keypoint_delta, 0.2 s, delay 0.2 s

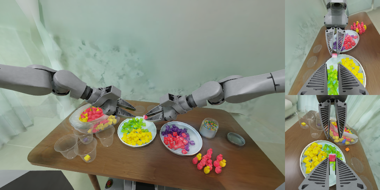R 38 425 484, -71 64 30, 3 -39 92, 18. L -44 389 478, 71 64 30, 3 39 -92, 34. Base. Camera 555, 1 50 86, 100 -2 0

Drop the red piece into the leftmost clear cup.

R488506506491489501489492490 L513514503506495495508488502 B500500500
